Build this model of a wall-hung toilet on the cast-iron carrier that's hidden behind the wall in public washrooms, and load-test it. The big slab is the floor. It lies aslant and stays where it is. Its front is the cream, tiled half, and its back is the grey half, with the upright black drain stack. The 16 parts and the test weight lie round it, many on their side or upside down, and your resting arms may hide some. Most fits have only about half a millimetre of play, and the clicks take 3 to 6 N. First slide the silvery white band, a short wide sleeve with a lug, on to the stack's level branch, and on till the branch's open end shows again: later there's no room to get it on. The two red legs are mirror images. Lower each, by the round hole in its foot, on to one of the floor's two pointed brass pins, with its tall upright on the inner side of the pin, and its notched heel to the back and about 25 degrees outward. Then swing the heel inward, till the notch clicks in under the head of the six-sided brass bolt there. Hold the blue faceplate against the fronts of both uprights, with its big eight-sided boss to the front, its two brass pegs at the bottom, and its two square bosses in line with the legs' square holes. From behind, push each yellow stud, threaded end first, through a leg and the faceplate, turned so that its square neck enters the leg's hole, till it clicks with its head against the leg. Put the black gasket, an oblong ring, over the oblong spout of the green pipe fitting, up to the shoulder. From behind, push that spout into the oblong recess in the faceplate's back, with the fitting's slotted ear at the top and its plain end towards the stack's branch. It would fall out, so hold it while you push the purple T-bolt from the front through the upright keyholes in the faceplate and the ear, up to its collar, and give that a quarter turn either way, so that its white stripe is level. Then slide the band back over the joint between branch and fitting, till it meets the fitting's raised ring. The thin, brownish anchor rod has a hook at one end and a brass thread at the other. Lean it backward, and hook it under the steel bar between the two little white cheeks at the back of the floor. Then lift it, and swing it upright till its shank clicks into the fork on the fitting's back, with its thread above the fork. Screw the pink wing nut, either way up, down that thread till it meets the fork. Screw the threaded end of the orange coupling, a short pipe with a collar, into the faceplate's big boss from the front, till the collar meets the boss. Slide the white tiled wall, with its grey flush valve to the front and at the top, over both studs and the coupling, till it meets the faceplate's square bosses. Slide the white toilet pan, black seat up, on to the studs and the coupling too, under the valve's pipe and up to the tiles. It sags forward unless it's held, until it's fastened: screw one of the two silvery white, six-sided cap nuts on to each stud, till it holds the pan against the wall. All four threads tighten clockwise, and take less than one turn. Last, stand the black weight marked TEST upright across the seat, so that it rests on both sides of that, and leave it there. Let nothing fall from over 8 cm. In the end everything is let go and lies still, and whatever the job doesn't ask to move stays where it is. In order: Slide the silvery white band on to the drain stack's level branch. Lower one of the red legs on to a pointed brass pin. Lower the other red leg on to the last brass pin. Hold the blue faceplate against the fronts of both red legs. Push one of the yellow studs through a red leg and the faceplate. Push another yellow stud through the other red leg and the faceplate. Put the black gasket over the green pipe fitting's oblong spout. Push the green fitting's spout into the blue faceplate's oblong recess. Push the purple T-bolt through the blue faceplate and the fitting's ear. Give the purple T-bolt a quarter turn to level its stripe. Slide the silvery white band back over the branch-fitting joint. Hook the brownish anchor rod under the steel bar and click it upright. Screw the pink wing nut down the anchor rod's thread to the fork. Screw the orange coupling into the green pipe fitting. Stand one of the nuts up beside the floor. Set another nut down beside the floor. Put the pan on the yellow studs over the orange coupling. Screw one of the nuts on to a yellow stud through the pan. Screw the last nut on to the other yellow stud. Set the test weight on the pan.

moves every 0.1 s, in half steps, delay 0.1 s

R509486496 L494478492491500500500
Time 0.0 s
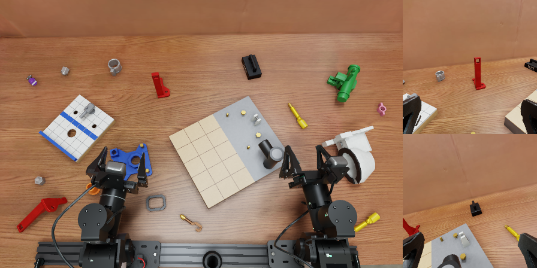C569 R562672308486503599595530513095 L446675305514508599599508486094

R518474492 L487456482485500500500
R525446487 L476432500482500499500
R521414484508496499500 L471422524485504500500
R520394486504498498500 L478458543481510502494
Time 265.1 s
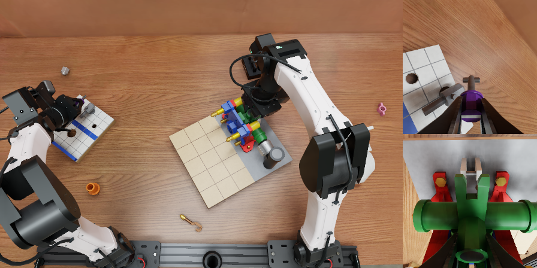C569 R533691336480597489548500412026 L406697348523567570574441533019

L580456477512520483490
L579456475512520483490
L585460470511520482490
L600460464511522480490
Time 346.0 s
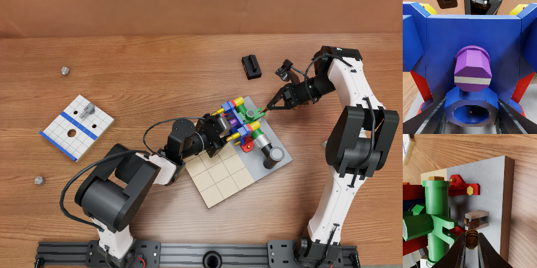C569 R548697347429569491563569536014 L518699331584529545547501412044

R487480486521502455490
R487480486521504455490
R487480486520504458490
R488482488519506459490
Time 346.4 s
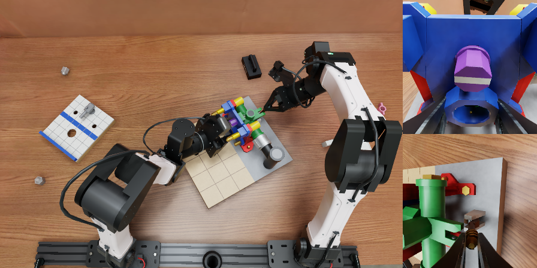C569 R545696346445583499574550544014 L518699331584529545547501412044

R488482488519506460490
R488482488520506462490
R485482487516504468490 L500498500
R484484485514502474490
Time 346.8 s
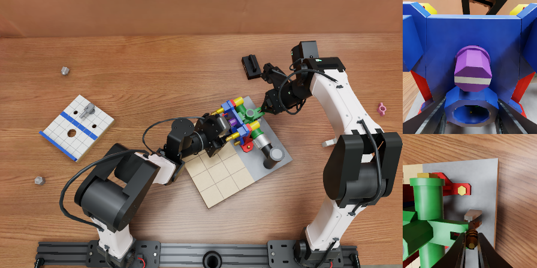C569 R544695345461592507582532547014 L518699331585529545546501411044

R482486484514500478490 L505498498
R478486481514498478490 L509496496502500499490
R472488477512496479490 L509496496
R467488475511496482490 L506494499
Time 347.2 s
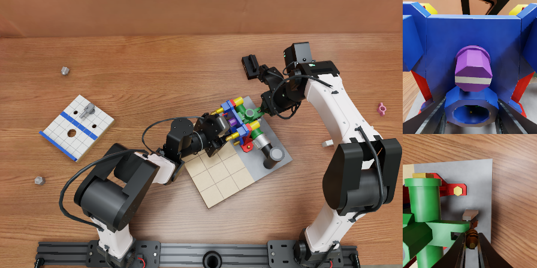C569 R543694345470595512586521547014 L518699331585529544546501411044

R469488475509494485490 L506494499
R463488473508492488490 L507494501
R457488469507490490490 L507492501
R457488469506490493490 L507492501
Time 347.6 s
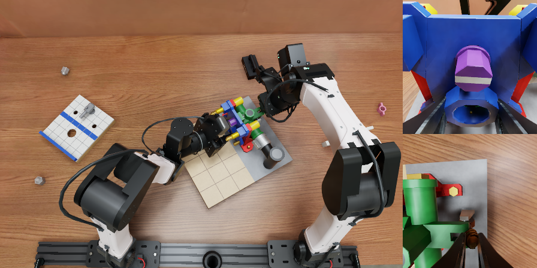C569 R543694345477596516588513546014 L518699331585529544546501411044

R454490466507488492490 L507492501
R451490465507488492490 L509490500504498498490
R451492465504488494490 L510490502
R453492464502486499490 L510490502
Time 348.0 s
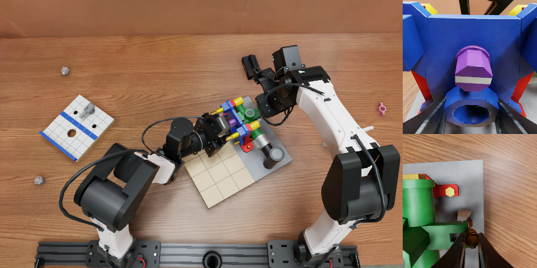C569 R543694345484597520589506545015 L518699331585529544546501411044

R451492465499486503490 L510488502
R451492465500486504490 L510488502
R451492465500486504490 L510488502
R451492465500486504490 L510488502
R451492465500486504490 L510488502
R451492465500486504490 L510488502
R451492465500486504490 L510488502
R451492465498486505490 L510490502
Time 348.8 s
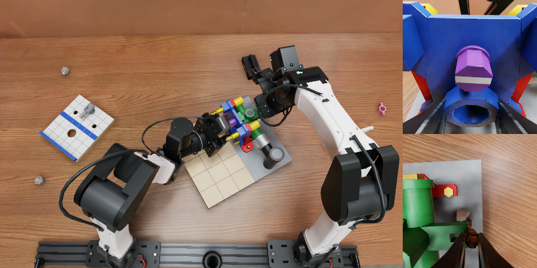C569 R543694345486597520589504545015 L518699331585529544546501411044

R451492465498486505490 L510488502
R451492465498486505490 L510490502
R451492465500486504490 L510488502
R451492465500486504490 L510490502
R451492465498486505490 L510488502
R451492465498486505490 L510488502
R451492465498486505490 L510488502
R500500500500500500490 L500500500500500500490
hold
R497500497
R497500497 L505500496
R497500497 L505500496
R499498498494498511490 L507500497
R503496501489496525490 L510498498500498500490
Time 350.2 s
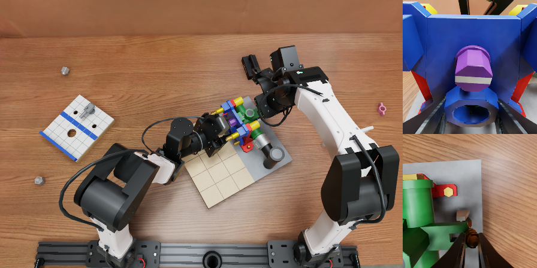C569 R543694345485597520589504545015 L518699331585529544546501411044

R499494503487494534490 L508498499
R497492503487492539490 L504498500
R497490503488492541490 L504498500
R494486505489490543490 L504498500
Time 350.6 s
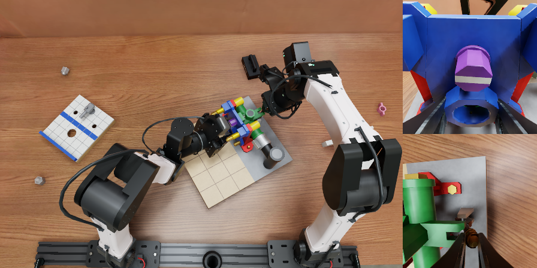C569 R545695345470595511587522544015 L518699331585529544545501411044

R489482505497492532490 L504498500
R485480507503492521490 L504498500
R478478501509494505490 L504498500
R473478499514494496490 L505498498
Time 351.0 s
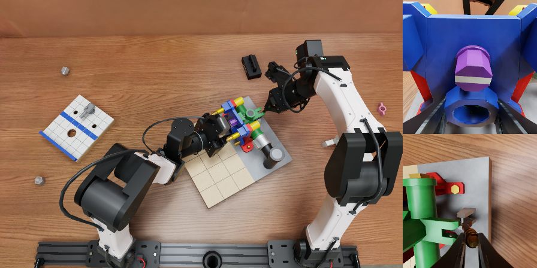C569 R547695346459591506583534544015 L518699331585529544546501411044

R472478495515496489490 L504500498
R472476491516498482490 L504498498
R473474488518500481490 L503500497
R472476486517502484490 L503498497
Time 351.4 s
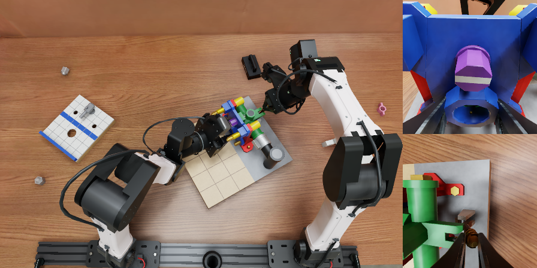C569 R545695346466594510584525548015 L518699331585529545546501411044

R472476486514502487490 L503500497
R472478486512502492490 L503500497
R475478487510500498490
R475480489507500501490 L503500497
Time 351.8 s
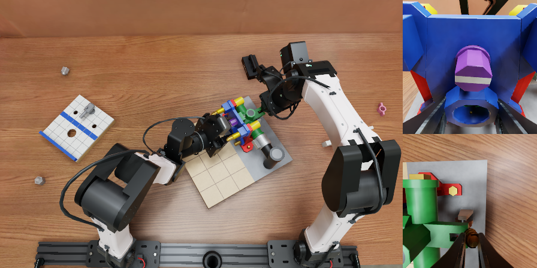C569 R544694346475596514586515549015 L518699331585529545546501411044

R475480489506500504490 L503500497
R475480489506500504490 L503500497
R477480488506498504490 L503500497
R477480488507498506490 L503500497
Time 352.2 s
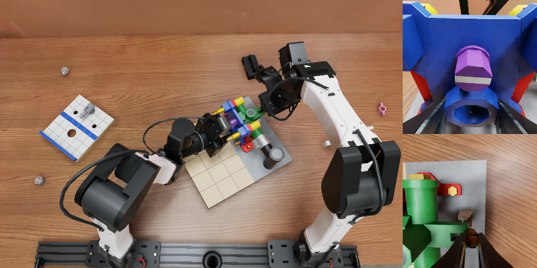C569 R544694346477596515586513549015 L518699331585529545547501411044

R478482490505498506490 L503500497
R479484492501498508490 L503498497
R479486492500498509490 L503500497
R479488492500498509490 L503500497
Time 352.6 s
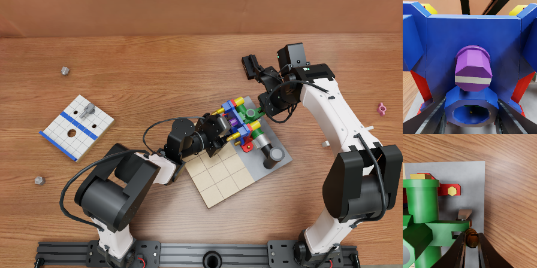C569 R544693345479596518587510548015 L518699331585529545546501411044

R480490494500498509490 L503500497
R482490495500496509490 L503500497
R488492497499498507490 L503500497
R491494500501498506490 L503500497
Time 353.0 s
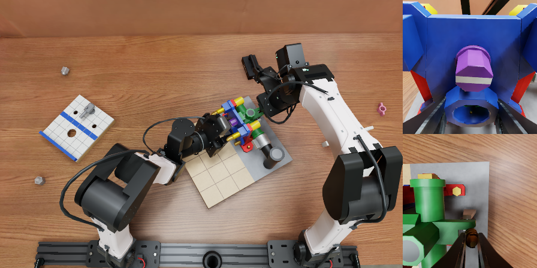C569 R542692345478596518587511548014 L518699331585529545547501412044

R491494500501498506490 L503500497
R491494500 L503500497
R491494500 L503500497
R493494499 L503500497
R493494499 L503500497
R493494499 L503500497
R493494499 L503500497
R493496499 L503500497
R493494499 L503500497
R493494499 L503500497
R490496493499498503490 L503498497
R488496488499500498490 L505496498
R482496484500498496490 L505496498
R478498481499498494490 L505496498502500499490
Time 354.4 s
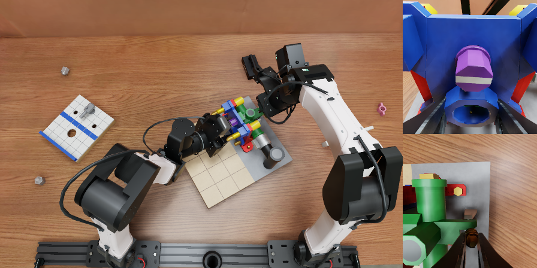C569 R542692344478596518587511548014 L518699331585529545547501412044

R482498484 L505496498
R480500485499498498490 L505496498
R477502484501496497490 L505494498
R480502485 L505494498
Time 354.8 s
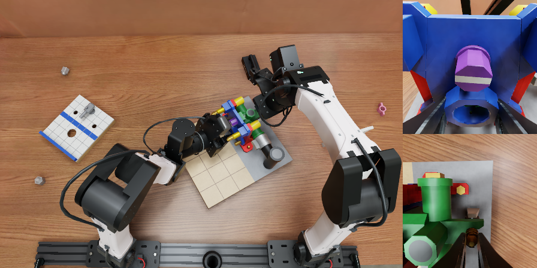C569 R540692343481596519587507549014 L519699331584529545547501412044

R479504483 L505494498
R478504481497496499490 L505494498504502498490
R478506481497496497490 L505492498
R477506482498494496490 L507492497
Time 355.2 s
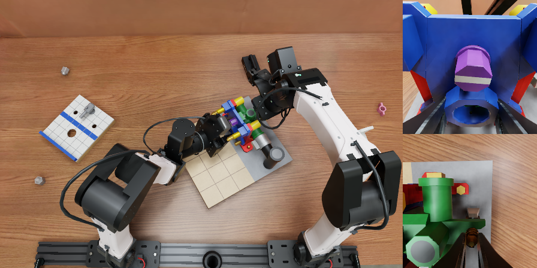C569 R540692343483596520588505548014 L518699331584529545547501412044

R477506484499494498490 L507492497
R479506483497494499490 L508492499
R479506483496494502490 L508490499
R477506484496492502490 L508490499
